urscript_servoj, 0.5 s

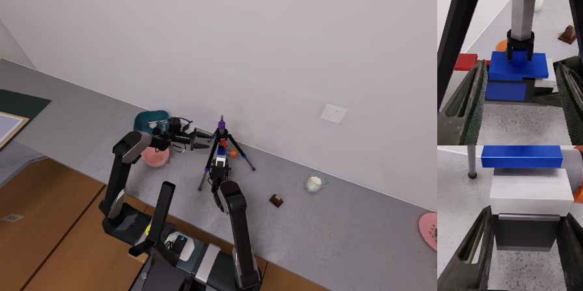R joints 41 129 -51 -71 -25 3, 438 -28 124, 93 30 -21, 30 -95 -2, 42. L joints -17 121 -71 -41 -53 10, 452 56 222, 30 -95 -11, -95 -31 2, 52. Camera -161 -277 1152, 54 24 -81, 41 -91 0
servoj([0.7224, 2.2543, -0.8953, -1.2423, -0.4381, 0.0439]) # right
rq_move(134) # right
servoj([-0.2939, 2.1061, -1.2447, -0.7174, -0.9166, 0.1804]) # left
rq_move(105) # left

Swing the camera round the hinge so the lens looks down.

servoj([0.7345, 2.2343, -0.8504, -1.2752, -0.4463, 0.0509]) # right
rq_move(90) # right
servoj([-0.3455, 2.1348, -1.4727, -0.4711, -0.8764, 0.2247]) # left
rq_move(170) # left
